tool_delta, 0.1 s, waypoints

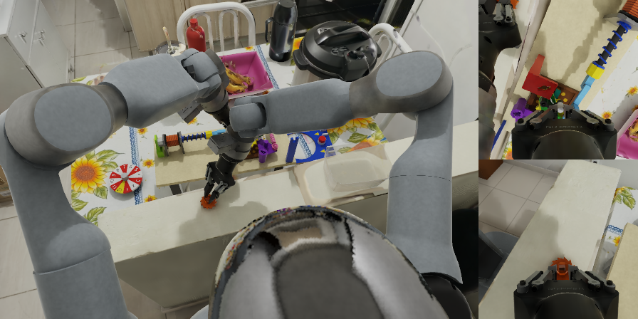R -91 839 387, -40 86 -33, -62 1 79, 19. L -16 765 569, 25 95 18, -59 0 80, 11. Camera 1019, 0 85 53, 100 0 0

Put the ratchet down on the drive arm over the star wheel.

R519500463500500500481 L500500500501500502489
